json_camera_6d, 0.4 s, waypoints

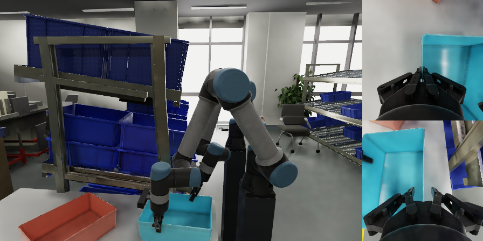R 60 393 1075, -40 90 17, 14 -12 98, 50. L -95 457 876, -6 94 33, 15 -32 94, 3. Camera 718, 0 -98 -22
{"right": {"position": [0.060, 0.393, 1.075], "rotation": [-0.904, -0.420, 0.077, 0.139, -0.118, 0.983], "gripper": 0.050}, "left": {"position": [-0.095, 0.457, 0.876], "rotation": [-0.987, -0.105, 0.123, 0.151, -0.317, 0.936], "gripper": 0.003}}

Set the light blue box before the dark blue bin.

{"right": {"position": [0.049, 0.414, 1.079], "rotation": [-0.904, -0.420, 0.080, 0.141, -0.116, 0.983], "gripper": 0.050}, "left": {"position": [-0.095, 0.457, 0.876], "rotation": [-0.987, -0.105, 0.123, 0.151, -0.317, 0.936], "gripper": 0.000}}
